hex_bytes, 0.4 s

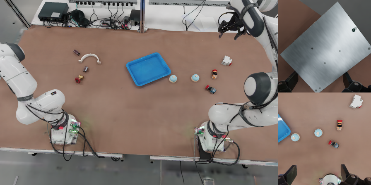R 528 708 719, -2 99 -12, 99 0 -13, 83. L -1085 1154 799, 2 100 1, -53 0 85, 84. Camera 1182, 0 89 45, 100 0 0

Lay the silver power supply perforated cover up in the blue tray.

80080080080080080001980A802803800800800000
